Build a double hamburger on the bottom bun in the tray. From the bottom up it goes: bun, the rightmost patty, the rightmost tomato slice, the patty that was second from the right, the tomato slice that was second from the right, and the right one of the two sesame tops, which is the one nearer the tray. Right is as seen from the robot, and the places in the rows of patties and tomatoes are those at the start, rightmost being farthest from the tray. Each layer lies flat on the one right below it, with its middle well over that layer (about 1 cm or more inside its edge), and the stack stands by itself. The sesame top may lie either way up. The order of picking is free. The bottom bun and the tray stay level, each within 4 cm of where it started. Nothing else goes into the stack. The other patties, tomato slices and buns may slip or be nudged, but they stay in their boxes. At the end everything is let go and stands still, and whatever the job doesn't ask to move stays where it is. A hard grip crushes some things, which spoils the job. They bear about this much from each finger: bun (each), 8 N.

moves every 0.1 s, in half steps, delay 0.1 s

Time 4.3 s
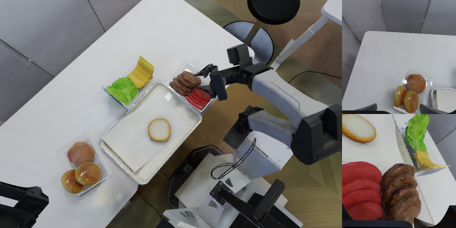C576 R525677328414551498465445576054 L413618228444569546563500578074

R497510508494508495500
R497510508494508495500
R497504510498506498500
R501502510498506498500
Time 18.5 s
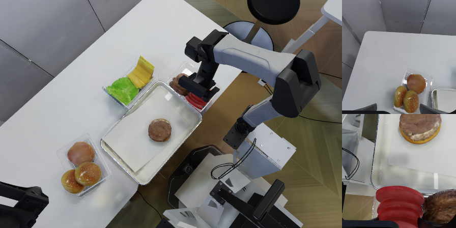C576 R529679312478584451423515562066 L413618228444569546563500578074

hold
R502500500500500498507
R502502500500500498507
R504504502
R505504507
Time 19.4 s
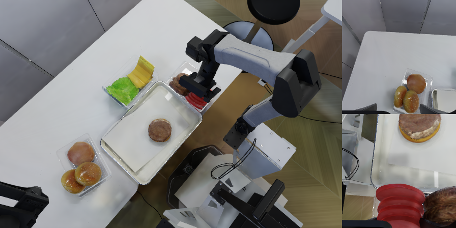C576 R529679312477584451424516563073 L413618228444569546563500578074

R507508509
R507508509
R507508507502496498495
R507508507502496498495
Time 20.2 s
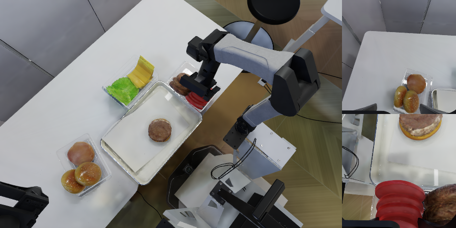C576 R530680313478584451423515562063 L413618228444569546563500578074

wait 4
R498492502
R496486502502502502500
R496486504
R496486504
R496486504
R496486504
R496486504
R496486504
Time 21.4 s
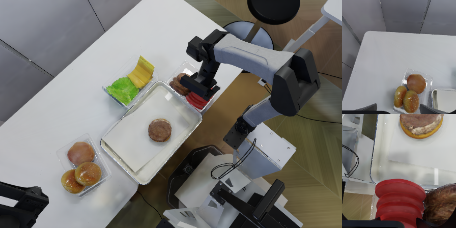C576 R530680313478585451423516562061 L413618228444569546563500578074

R493488505
R494492503
R496494502
R498496502
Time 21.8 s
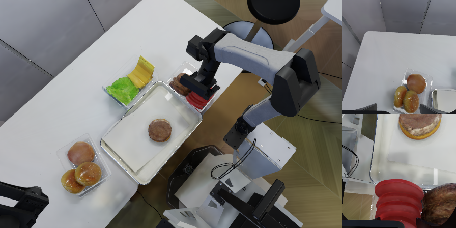C576 R530679314478585452423515562061 L413618228444569546563500578074

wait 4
R500494502
R500490502
R501480506
R501472508
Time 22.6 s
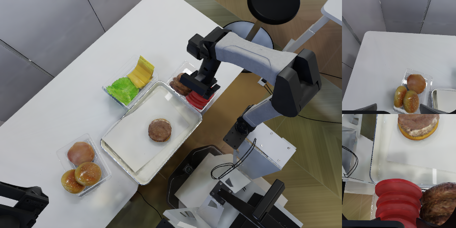C576 R530678314477585453423514563061 L413618228444569546563500578074

R501462514
R500458518
R499452524506498503500
R499450528510500505500
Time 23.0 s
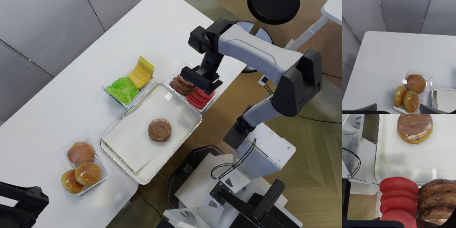C576 R530669316476585453425514564061 L413618228444569546563500578074

R501462524512500505500
R504472519512502503500
R505486509508498501500
R504496504
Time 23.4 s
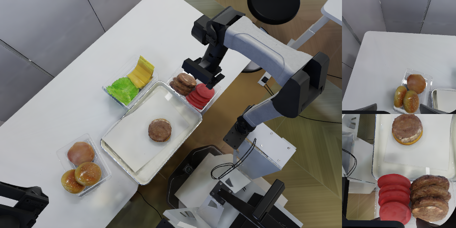C576 R530663320472587459426508566061 L413618228444569546563500578074

R504502502
R504502500
R504502500
R504502500
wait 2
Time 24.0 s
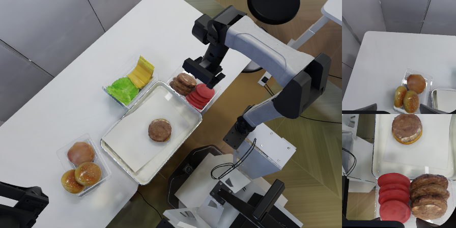C576 R530663320473587459426508566061 L413618228444569546563500578074

hold
hold
R499514494500498496500
R497528488501498492500
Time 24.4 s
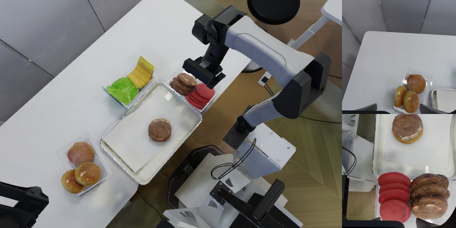C576 R530663320473587459425508566061 L413618228444569546563500578074

R499550474501498486500
R502564464500500480500
R508556463498502480500
R509548469498506484500
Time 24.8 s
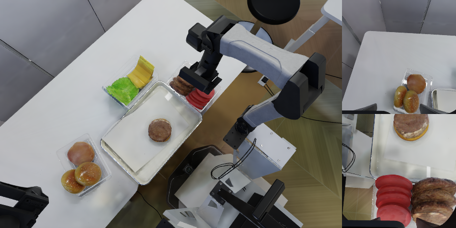C576 R529669318479589461423510563061 L413618228444569546563500578074

R509544475497506488500
R509536477497506490500
R507530477497504492500
R504528478497504494500
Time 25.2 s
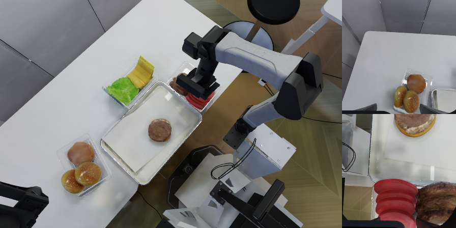C576 R529675315482590461424512564061 L413618228444569546563500578074

R506524481496504496500
R506520485496504496500
R505518487
R507518489
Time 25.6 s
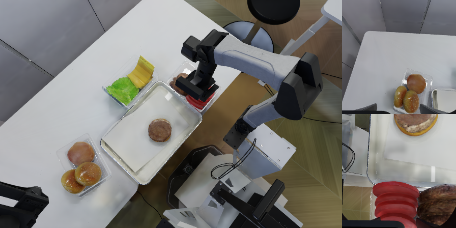C576 R529677315483591461425513564061 L413618228444569546563500578074

R509520489
R511522491496502496506
R513522493496502496506
R513522493
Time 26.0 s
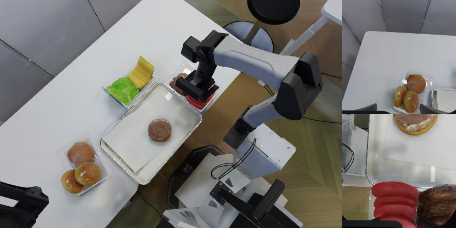C576 R529678315483591461425513564065 L413618228444569546563500578074

R513522493
R513520493
R511518493
R511518493
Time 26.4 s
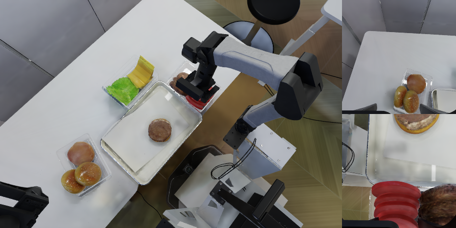C576 R529679314483591461425513565067 L413618228444569546563500578074

R509516493
R509516493
R507512495
R504508498
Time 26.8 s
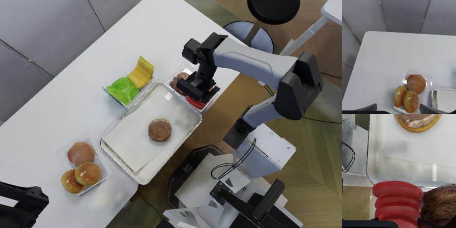C576 R530680314484591461425514565067 L413618228444569546563500578074

R502506498
hold
hold
hold
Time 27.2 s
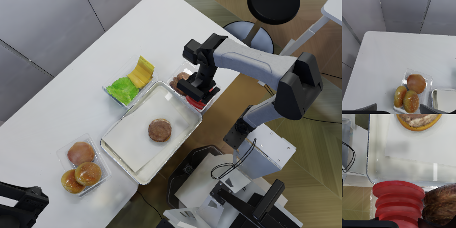C576 R531680314484590461425515565067 L413618228444569546563500578074

hold
R500502500500500500507
R500502500498500500507
R504504502
R506506505
R506506505
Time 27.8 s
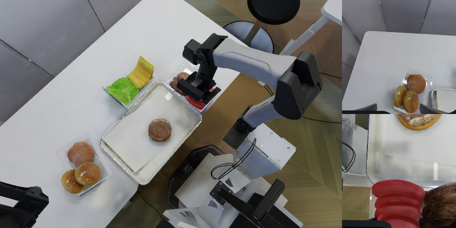C576 R531681314484590460425515565074 L413618228444569546563500578074

R506506505
R506508505
R508508503
R506506501
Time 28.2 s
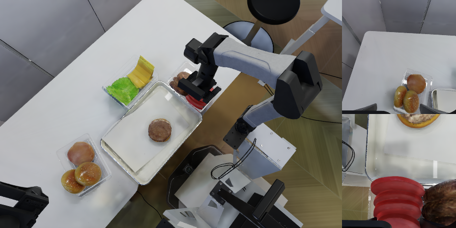C576 R531682315483590460425515565074 L413618228444569546563500578074

R506506501
R506506501
R506506501
R506504501
R506504501
R506504501
R506504501
R504502500
R504502500
R504502500
R504502500500500498495
R504502500500500498495
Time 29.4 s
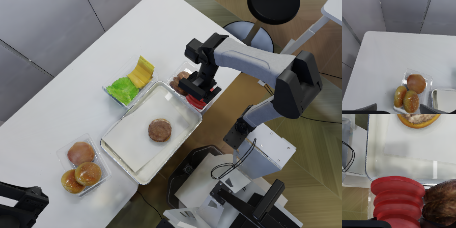C576 R531682315483590459425515564074 L413618228444569546563500578074

R504502500500500498495
R504502500502500498507
hold
R502496502
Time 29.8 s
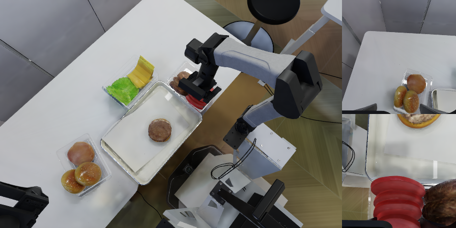C576 R532682315483590459425515564073 L413618228444569546563500578074

R502490502
R502490504
R499490506
R497490506
R497490506
R499490506
R499490506
R497490506
R499490506
R500486504
R500484502
R498470500
R498456496
R488430497512500501500
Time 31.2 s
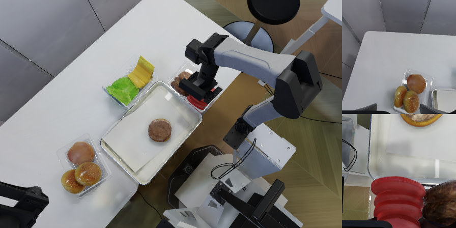C576 R534682314486590458425518564073 L413618228444569546563500578074

R476408503519500506500
R453394491532502503500
R436392477542502502500
R409412450544506499500
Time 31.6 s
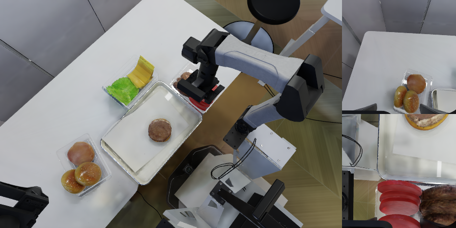C576 R532672313492594465424517563073 L413618228444569546563500578074

R397432433545512495500
R388460418537516496500
R382484415530520497500
R385500411524522501500
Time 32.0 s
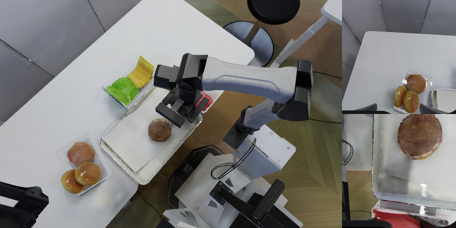C576 R515666301500599486421508561073 L413618228444569546563500578074

R383502407520520504500
R383504407515518508500
R385506405513514507500
R402508415507512509500
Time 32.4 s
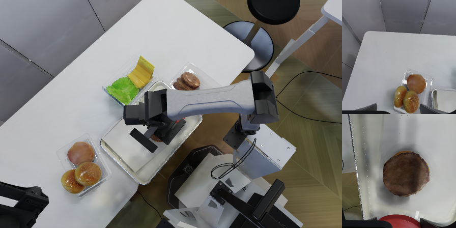C576 R498671287505600498423505564073 L413618228444569546563500578074

R422508423503510510500
R446500442499510510500
R461492454497508512500
R474484465497504512500
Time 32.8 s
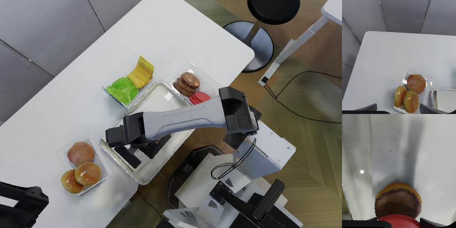C576 R487677278505600503426502567073 L413618228444569546563500578074

R479480472495502512500
R479478474495502512500
R479478474495500512500
R479478474493500511500
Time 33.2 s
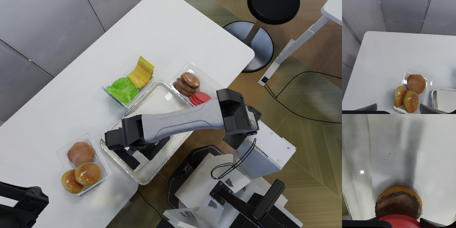C576 R487677278505600504426501568073 L413618228444569546563500578074

R479478474493500511500
R484482478493500507500
R492490483496500504500
R499496490
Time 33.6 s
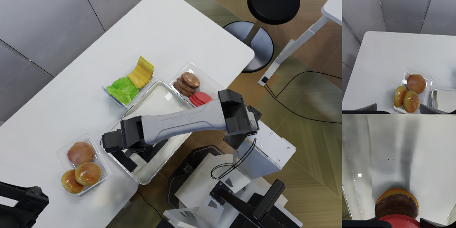C576 R484674275500600503426498568073 L413618228444569546563500578074

R503500494
hold
hold
hold
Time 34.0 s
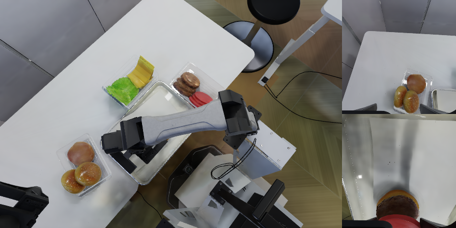C576 R484674275500600502426498568073 L413618228444569546563500578074

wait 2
R498510498
R494518495
R497528492
R495538489
R501536494
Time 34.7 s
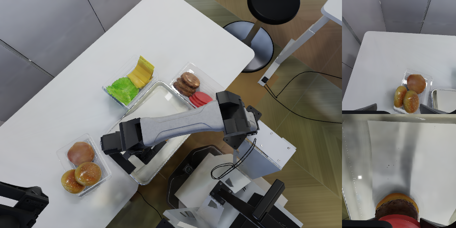C576 R482676274499600502426498568073 L413618228444569546563500578074

R510532499
R514524501503502494514
R512518501
R510516499
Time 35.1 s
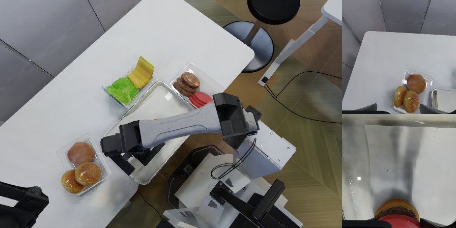C576 R481679273499600502427498568073 L413618228444569546563500578074

R508516499
R504514496
R501514494
R497508492
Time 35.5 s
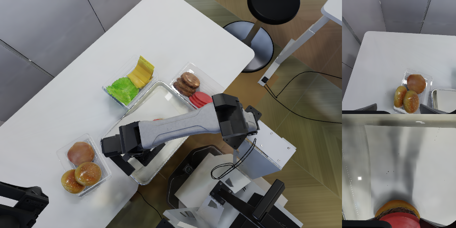C576 R482680272500600502427498568073 L413618228444569546563500578074

R493502489
R493496491
R496496496
R500484498
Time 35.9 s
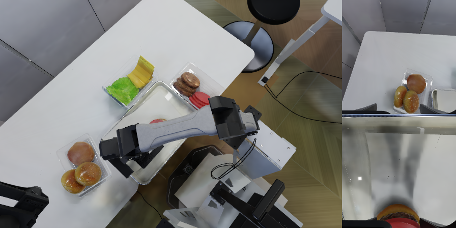C576 R480680271500600502427498568073 L413618228444569546563500578074

R502474500
R511448513501502510500
R522428524500502520500
R561418565500508540495
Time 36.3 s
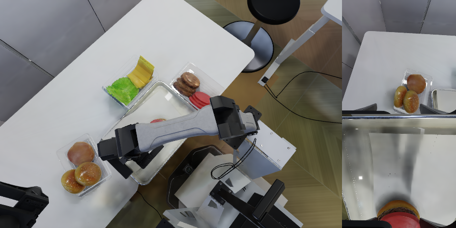C576 R481676271500600502427499568073 L413618228444569546563500578074

R588410600497510562495
R616418637501516568495
R623434650503514569495
R628464642505510563495
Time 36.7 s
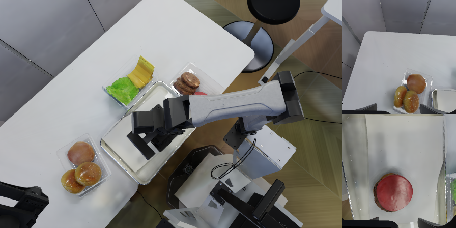C576 R496662289461592501441474576062 L413618228444569546563500578074

R631482635504506559495
R630514616503500549495
R626538604504494543495
R619558587504486539500
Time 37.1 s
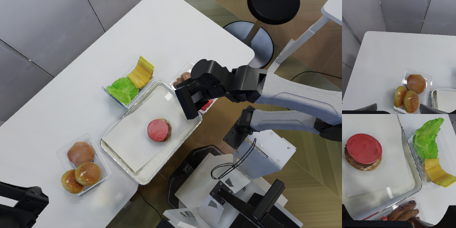C576 R520662314436576511465458584054 L413618228444569546563500578074

R608562580504480541500
R561556555508472539500
R515548534512466537500
R477534510515468528500
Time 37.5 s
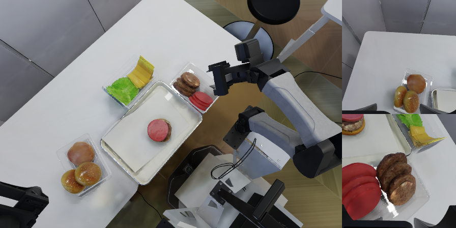C576 R537671328427567512475457587054 L413618228444569546563500578074

R468524499512478517500
R477514488507488509500
R492518483500494502500
R500518484
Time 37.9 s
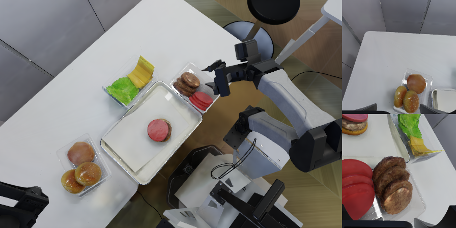C576 R533673330420559508470449581054 L413618228444569546563500578074

R501516488
R501516488
R503516488
R503512490
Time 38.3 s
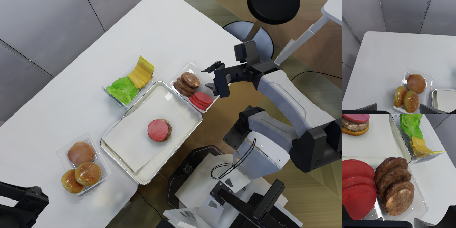C576 R533674329420559507470450581054 L413618228444569546563500578074

R502504496
hold
hold
hold
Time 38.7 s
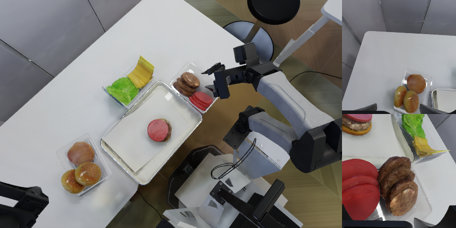C576 R533676329420559507470450581054 L413618228444569546563500578074

hold
hold
R500502500502502500500
R502502498502504500500
R502508496500510498500
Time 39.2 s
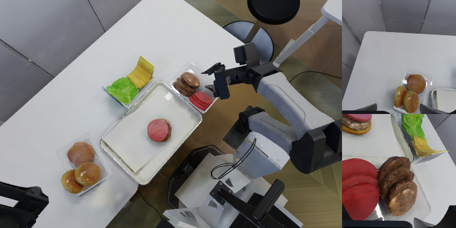C576 R533675329419559508470448580054 L413618228444569546563500578074

R504510496500514496500
R504516496499516494500
R506520499499518492500
R496526502497514494500
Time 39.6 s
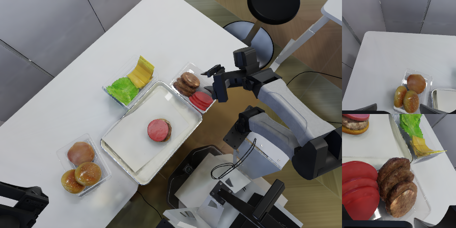C576 R532676328420558512473446580054 L413618228444569546563500578074

R489530505497512494500
R485532506495510493500
R487534505491510493500
R491532505491510493500
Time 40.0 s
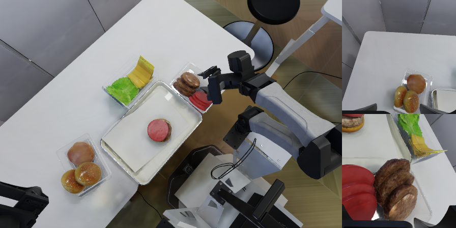C576 R528679328420558515475444579054 L413618228444569546563500578074

R495526506493508493500
R495522508495506493500
R495520508495506493500
R495518508497504494500
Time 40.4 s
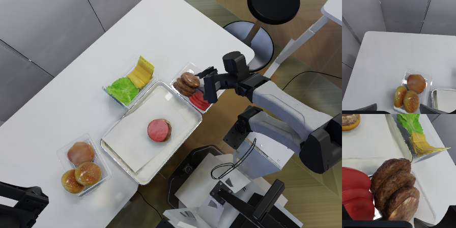C576 R526681329421559516476446581054 L413618228444569546563500578074

R495518506496504496500
R499512506496504496500
R501508506498504496500
R501506506
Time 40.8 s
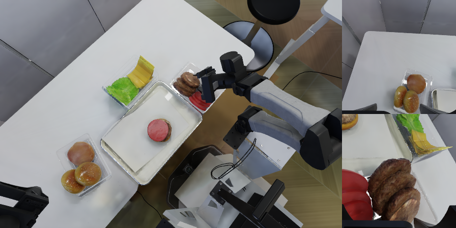C576 R525682330421559516476447581054 L413618228444569546563500578074

R501506506
R502506504
R502506504
R502506504
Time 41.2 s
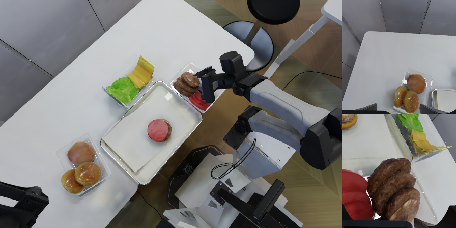C576 R525682330421559516476447581054 L413618228444569546563500578074

R502504504
R502502504
hold
hold
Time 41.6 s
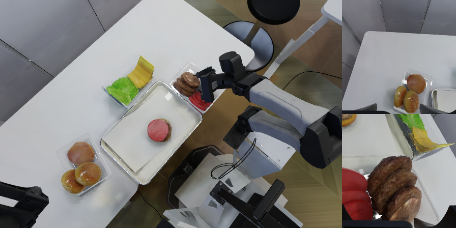C576 R525683330422561517476448582054 L413618228444569546563500578074

R498496502
R498496502
R498496502
R498496502
R498496502
R498496502
R498496502
R498496502
R500496502
R500496502
R500496502
R500496502
R500496502
R500496502
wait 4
R498498500500500500495
R498498500498500500495
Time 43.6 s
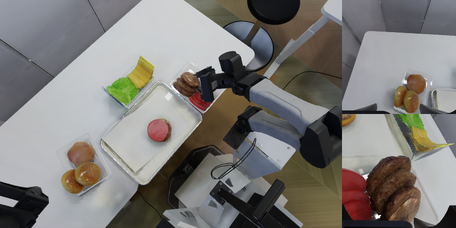C576 R525683331422561517477447582053 L413618228444569546563500578074

R502496500500500500490
R504496500500500500490
R506494501500500500495
R508488503500500502490
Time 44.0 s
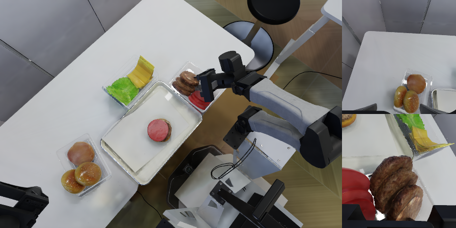C576 R526683330423561516476448582036 L413618228444569546563500578074

R507478507502498502490
R507472511504498502490
R505464511506496503490
R507460513506496503490
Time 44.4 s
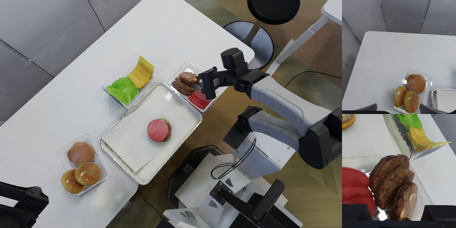C576 R527680331423562516477450584023 L413618228444569546563500578074

R503456510512496503490
R499454506516496502491
R500432502528494501491
R500410502536496498495
